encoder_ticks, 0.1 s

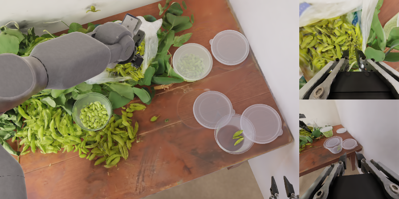R joints -132 70 45 122 26 8 1, 232 -338 116, 87 0 -49, 0 -100 0, 30. L joints -28 -80 103 -64 -127 31 -15, 605 47 50, 24 -14 -96, -49 -87 0, 19. Camera 103 6 1284, 29 -1 -96, -2 -100 0
541,2842,2557,3438,2339,2143,2054,30,1727,1143,3220,1320,605,2405,1882,19

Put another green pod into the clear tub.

541,2842,2557,3438,2339,2143,2054,30,1737,1137,3222,1334,609,2405,1888,19
